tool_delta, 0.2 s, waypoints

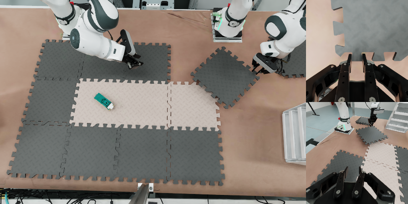R -78 826 511, 62 76 20, 31 0 -95, 42. L 589 957 516, -9 99 -7, -68 -1 73, 25. Camera 1041, -1 95 32, 100 1 0

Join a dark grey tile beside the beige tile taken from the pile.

R500500500500500500501 L538533495499501520475
